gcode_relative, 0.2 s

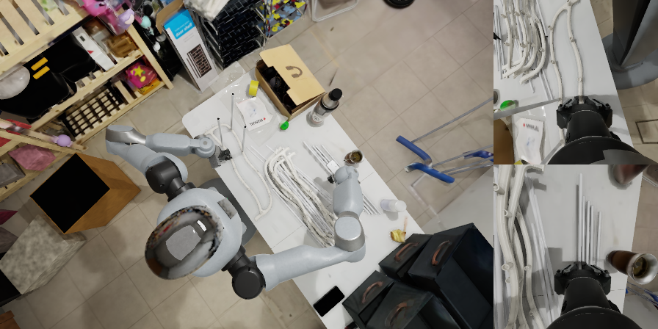R 605 -224 27, 19 0 -98, 98 0 19, 10. L 230 210 16, 26 -25 -93, -91 26 -33, 14. Camera 166 -11 1401, 8 10 -99, 77 -64 0

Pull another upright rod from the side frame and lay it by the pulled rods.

T1 G91 G1 X1.2 Y-1.2 Z-4.6 A0.0 B0.0 C0.0 S0.0
T2 G91 G1 X0.4 Y0.4 Z0.0 A0.0 B0.0 C0.0 S0.0
